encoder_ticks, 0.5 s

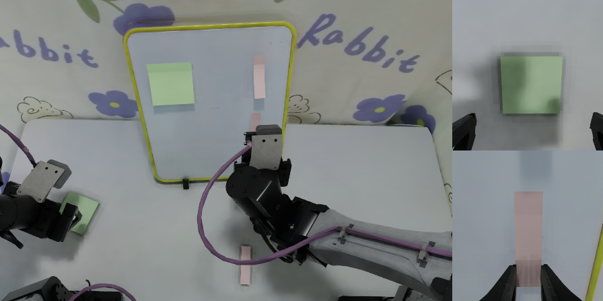R joints 57 96 40 22 47 28, 315 -49 134, 92 7 -38, 7 -100 -2, 18. L joints 21 62 34 -51 10 40, 184 352 85, 24 -9 -97, -32 -95 0, 89. Camera 53 7 728, 38 1 -92, 2 -100 0
2696,3139,2502,2293,2581,2365,18,2292,2753,2439,1465,2157,2497,89

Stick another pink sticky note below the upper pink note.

2691,3148,2503,2330,2582,2350,33,2292,2753,2439,1465,2157,2497,90
